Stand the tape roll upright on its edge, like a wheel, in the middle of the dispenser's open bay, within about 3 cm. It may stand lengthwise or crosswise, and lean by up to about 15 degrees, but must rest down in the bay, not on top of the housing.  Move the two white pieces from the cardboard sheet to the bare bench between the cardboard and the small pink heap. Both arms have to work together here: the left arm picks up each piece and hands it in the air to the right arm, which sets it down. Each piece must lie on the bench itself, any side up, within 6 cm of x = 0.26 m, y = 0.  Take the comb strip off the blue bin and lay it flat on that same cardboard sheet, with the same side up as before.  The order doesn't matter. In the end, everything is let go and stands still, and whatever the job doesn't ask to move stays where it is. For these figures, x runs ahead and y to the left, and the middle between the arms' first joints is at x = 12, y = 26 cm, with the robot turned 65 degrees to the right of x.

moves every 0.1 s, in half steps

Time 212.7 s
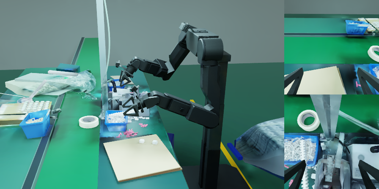C520 R465668748441580493489501599099e540655805 L476667634407536490489500599100e592680634

L504504500498502496500
L510506503497506494500
L522512504493514487500
L534522502490520481500
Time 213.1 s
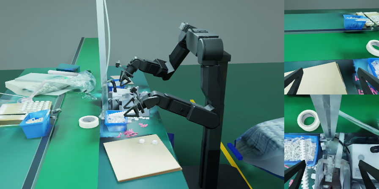C520 R465668748441580493489501599099e540655805 L477669635409541493493501600100e593680633

L544524499488524479491
L548530503489526475491
L548528501485524474491
L548528503487526474500
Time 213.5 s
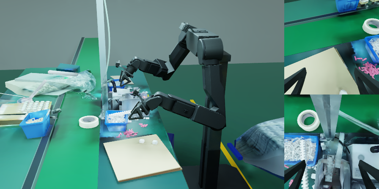C520 R465668748441580493489501599099e540655805 L485675634418557504510508599088e597676621

L550530507489526475493
L550532505487526472500
L549532511489528473494
L548530507487528474500
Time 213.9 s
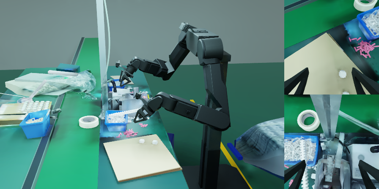C520 R465668748441580493489501599099e540655805 L495681635434573514532511594078e599670609

L550534507487528472493
L552538505487526470495
L550538505487526470493
L548538505489526473500
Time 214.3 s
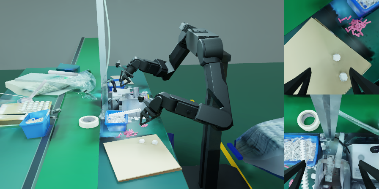C520 R465668748441580493489501599099e540655805 L504687637452586518551510585069e599664600

L544538503489526473493e482456440
L546538501487526470500e476450437
L545534495485528470493
L534528500489526475500
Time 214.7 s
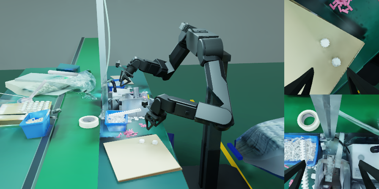C520 R465668748441580493489501599099e540655805 L513694637472594518565505576060e596657591

L520520500492516485500e470464463
L510522499495510491500e472462461
L513526493493510491500
L512530499497508492500
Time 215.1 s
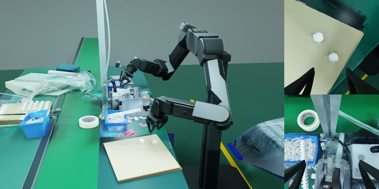C520 R465668748441580493489501599099e540655805 L518699636483597516572502569058e591652585

L510526503499506494500e480480484
L506520501499506494500e476476479
L505514492494506495500
L499514494
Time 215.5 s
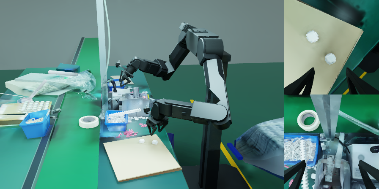C520 R465668748441580493489501599099e540655805 L519702637486598516574500567058e589649583

L502518502
L502520500e485486488
L504516500e484482484
L503506494
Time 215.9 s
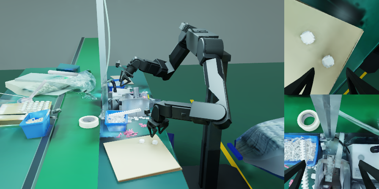C520 R465668748441580493489501599099e540655805 L519705638486598516575500567058e588648583

L497500494
L496500498
hold
hold
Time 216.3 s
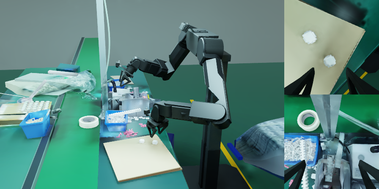C520 R465668748441580493489501599099e540655805 L519705638486598515575500567058e587648582

hold
hold
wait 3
L500502500500498500500
L500502500500496500500
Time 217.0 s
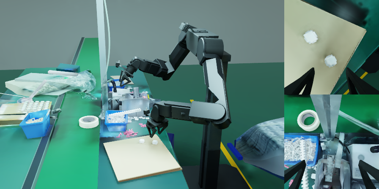C520 R465668748441580493489501599099e540655805 L518705637486598515574500567058e587648582

L502504500500490500500
L504504502502486500500
L506506505502480500500e508502503
L511510507502476498500e512506505
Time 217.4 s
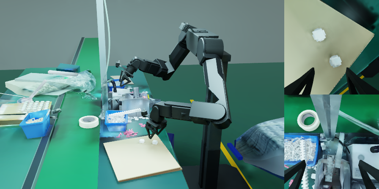C520 R465668748441580493489501599099e540655805 L516706635483598513564501577058e588648583

L515512512500474498500
L517514514502470498500
L518514524506468499500
L512508515504466500500
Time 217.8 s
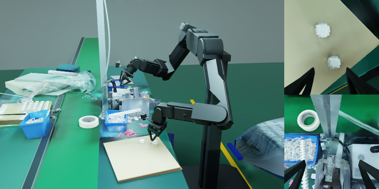C520 R465668748441580493489501599099e540655805 L518709635482598508549502587058e590652585

L509506513504472500500e514516516
L511506513504476500500e507512511
L509514513502484500500
L507520513502488500500
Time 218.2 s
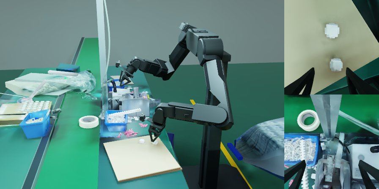C520 R465668748441580493489501599099e540655805 L517709634479598505531502595058e591654588

L510528517504494496500
L513530513
L511530507
L509526509e494500501
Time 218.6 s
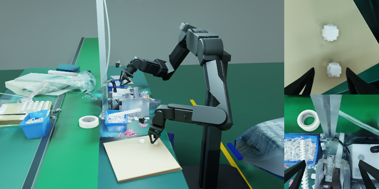C520 R465668748441580493489501599099e540655805 L517713636479598506529501596058e591656590

L509520509e492498499
L509518507
L496512500
L496510500
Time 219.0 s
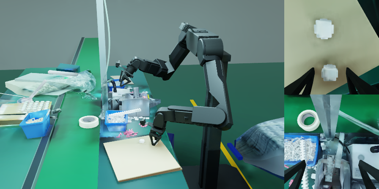C520 R465668748441580493489501599099e540655805 L518717637481598506529500596058e591656590

L498504502
hold
hold
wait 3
L500500502500498502460
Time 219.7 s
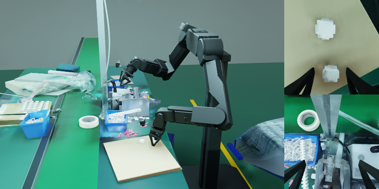C520 R465668748441580493489501599099e540655805 L518717637481598506529500596051e590656590

L500500502500498502460
L502502502500500500472
L504502504500500500490
L502502504500500500490
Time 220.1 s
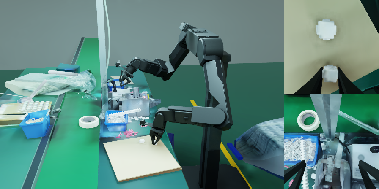C520 R465668748441580493489501599099e540655805 L518717637480598506528500596027e590656590

L504502504500500500490
R511494495 L504490502
R521488490 L502480502
R539474472498494504500 L500456500
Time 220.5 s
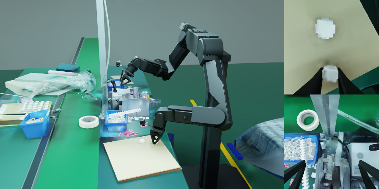C520 R466667748441580494491501600099e540655805 L518716637481598505528500596027e590657590

R557470458497488506500e493482513 L498436500502502502490
R552476461497488506500e488478517 L492438501
R548484463497474510500 L483440508512500501490e478474476
R540482460492468515500 L479438526524498497490e470476477
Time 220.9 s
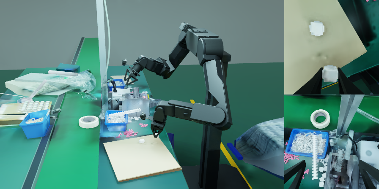C520 R474663740438577486481503598099e539653807 L520708641485598512528492596027e589655588

R559496456491464511500 L473446525524500499490
R561502456489464511500e535490532 L484464539531502495490
R558498460491466511500e531486533 L484474535531500495490
R559498458493466511500 L474474536530496497490e476494496
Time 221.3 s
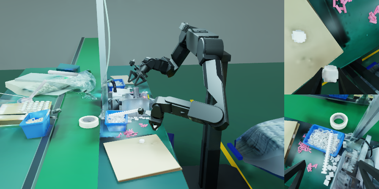C520 R485662730437568462454507589099e547652813 L518700651491593537528467590027e586654587

R560504448489464509500 L474478534529496493490e470492495
R560512450491464509500 L479480528525500493490
R555518453493466511500 L485484531527500491490
R556526450491466507500 L484484535529498491490
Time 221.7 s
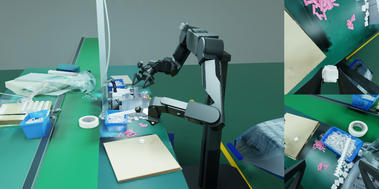C520 R496663718443558441432508573099e551651815 L517696660498583556525446581027e582654588

R537524470496480502500 L480486518518496498490e482494496
R525532474498484502484 L481488512516496498490e481490492
R528538461495476508484 L488486517519500494490
R527544469500480504492 L488494515515498495490
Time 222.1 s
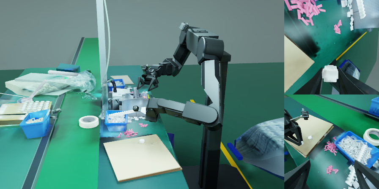C520 R502666710451552430420507560082e552652815 L515694665500574567522434572027e580655589

R523546468500482502489 L486490521519498496490
R525544454495478508489 L487484527525500495490e483504506
R523546456497480506494 L482488518519498496490e482500502
R523546452496480504488 L480490514515498495490
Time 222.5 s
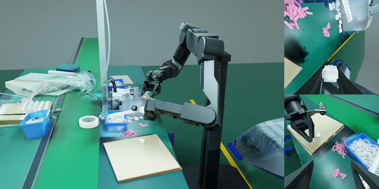C520 R507673703459548422413505549070e552654813 L513691670502564577519424562027e578656591

R523542450495478508488 L487490525521498492490
R519542454497480508494 L487490527521498494490
R511534457497484506493 L486492519517498496490
R506530464498488504493 L489492509512498497490e488498501
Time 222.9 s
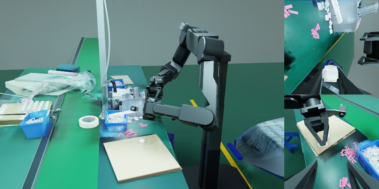C520 R513680693470542415406502534052e549657809 L512689676505551586515414550026e577659594

R502524466498492504500 L487492507510498499490e486494497
R501522472500494502500 L490494503504500498490
R501518476500494502500 L492498501504500498490
R498512482 L492496501504500498490
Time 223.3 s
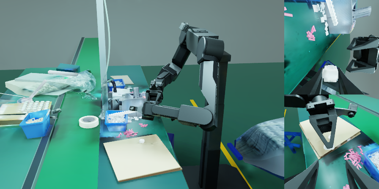C520 R513683688473541413405501530050e548659805 L511688678506547588514412546026e576659594

R495512485 L492496501
R496508483 L492494503504498500490
R494508481 L494494503504500500490
R492508481 L494496503504500498490e490494495
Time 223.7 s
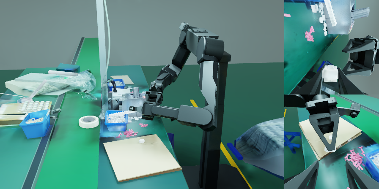C520 R513684686473541413405501530050e547660803 L511688678506545589513411544026e575659595

R493508485 L494496501e490492495
R495506489 L494500497
R497504494 L494500495
R496502496 L495500493
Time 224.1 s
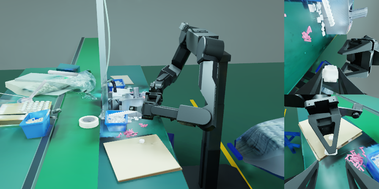C520 R513685685473541413405501530050e546661802 L511687680507543590512410542026e574659595

R496500496 L495500493
R496500496 L495500493
R498502496 L494498495
L496498496
L498500496
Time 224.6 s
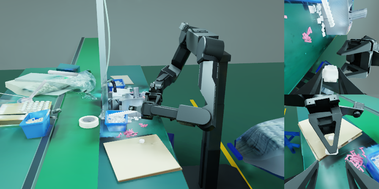C520 R512685684473541413405501530050e546661801 L510687679506543590513410542026e574659595

hold
hold
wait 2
R497502492
R496506483
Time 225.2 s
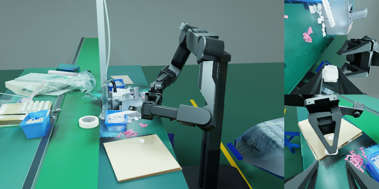C520 R512685684473541413405500530050e546661801 L510687679506543590513410542026e574659594

R494508477
R496510479
R494510483
R495508487
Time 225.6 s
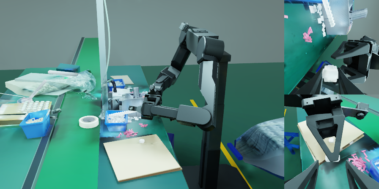C520 R511687679473540412404500529050e545664796 L510687679506543590513410542026e574659594

R497506492
R497506492
R497508490
R495508487
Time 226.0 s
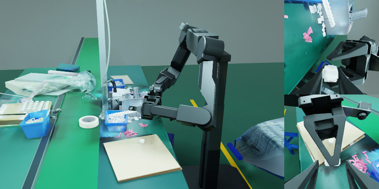C520 R511688677473541413404500529050e544664795 L510687679506543590513410542026e574659594

R499506492
hold
hold
R498500502500500500465
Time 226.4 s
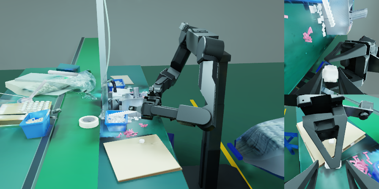C520 R511688676473541413404501529043e544665793 L510687679506543590513410542026e574659594

R498500502500500500465
R500500502500500500479
R500500502500500500490
R500500500500500500490
R500500502500500500490
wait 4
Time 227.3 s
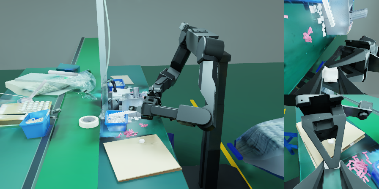C520 R510688677473541413404500530026e543665793 L510687679506543590513410542026e574659594

L500500500502500500521
L500500500502500500521
L500502500500498500515
hold
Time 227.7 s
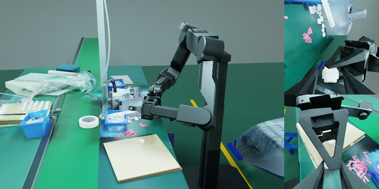C520 R510688676473540413404500530026e543665793 L510687679506543590513410542046e574659594

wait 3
L501494490
L498488478
R502506504 L495484451494500501505
R503510506 L491480429487500505505
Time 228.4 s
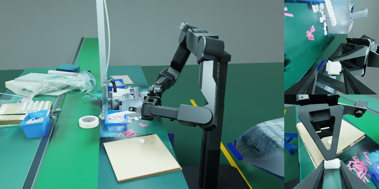C520 R510688676473540412404500530026e544665794 L511687673507545589512411544049e575656592

R503512508 L491482447489498505500
R504528521 L485492466481498510500
R509544531 L487502474470502513500e480468476
R508566535517500494490 L487502472468502515500e477464473
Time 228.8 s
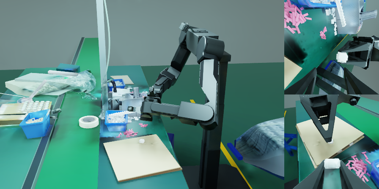C520 R510689678473537411404500529026e544664795 L509687666503556583514418555050e575651587

R505574529527500491490 L490510465462504514500
R498558516527500491490 L495512471465502510500
R493548509527500493490 L492508477467504513500
R488542503525500493490 L493508473467504513500
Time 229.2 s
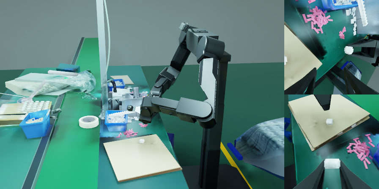C520 R510703684476558422404499529026e543664795 L506691657497579562521440577050e571646583

R492540495523500490490 L491508471467502513500
R495540493523500490490 L493508473467502513500
R494540497523500492490 L493508475467504511500
R494536497519500494490 L493510473467504511500
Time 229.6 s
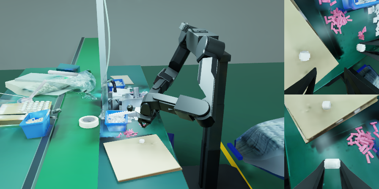C520 R509710684479571432404499529026e539664791 L505695651491590542524461589050e569643582

R496532496515500493490 L491510471467502513500
R498530496509500495490 L495512471465502510505
R499526494 L495510475467504511505
R500518496502500496490 L495502491481504506500e476484498
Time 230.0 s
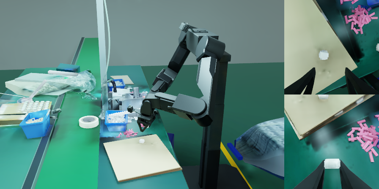C520 R508715684480576438405500530026e538664788 L502698643484597517527488596054e565642581

R502516496 L498506496488502503500e478486498
R505512490 L493510487485502507500
R505514492 L495514487485502507500
R505512492 L497512490490502503500
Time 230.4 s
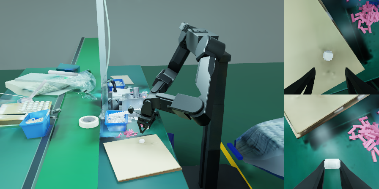C520 R508718685481576438405500530026e538665788 L503700642481598508528498596054e562640582

R505512494 L498510498
R505512494 L494512497
R505512494 L494514497
R505510492 L498518498e490498503
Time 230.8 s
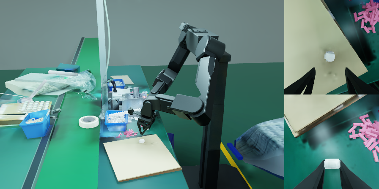C520 R507719685481576438405501530026e538665787 L502702641480598507528499596054e562640582

R507508493 L500516498e490496501
R507506493 L498508500
R507504495 L492498499
R507504495 L494498499
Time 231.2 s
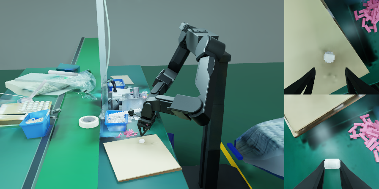C520 R507720685481576438405501530026e538665787 L502704641480598507529499596054e561640582

R507504495 L496500500
R507504495
R505502494
R502502496
hold
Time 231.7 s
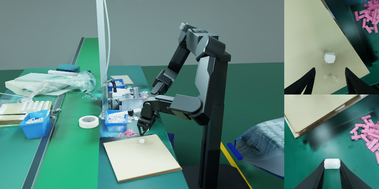C520 R508720684481576438405501530026e538665787 L502704641480598506529500596054e561640582

hold
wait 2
R500500500500500500519 L498504500
R500500500500500500519 L498510500
R501492506500500500516 L496524500
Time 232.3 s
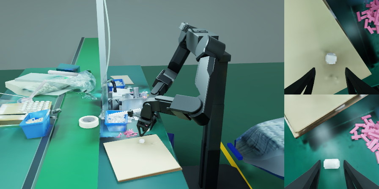C520 R508720684481576438405501530043e538665787 L501705640479598506528500596054e561640582

R505484513 L496534504
R508470521500500502505 L499536508
R509464529 L503532506
R507468533 L505528507
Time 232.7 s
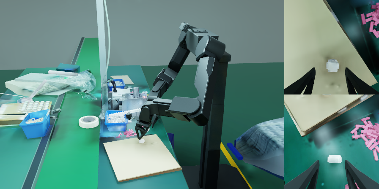C520 R510717685482576438404500528048e538664789 L499709640479598506528501596054e560642583

R503474526 L506524505
R502476518 L507524507
R504482517 L507524507
R502484518 L509526509
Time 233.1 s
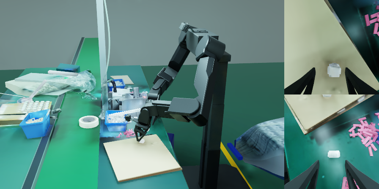C520 R510713688481576438404499528048e539663792 L497712639478597505528501596054e559643584

R502486518 L511526509
R500486516 L513522509
R501490512 L513524507
R501494510 L513526509
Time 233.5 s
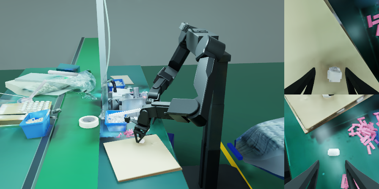C520 R510712689481576438404499528048e539663793 L497714640478597505528501596054e559643585

R499494510 L515522508
R499494510 L517518508
R499494510 L517514508
R499496508 L519514508
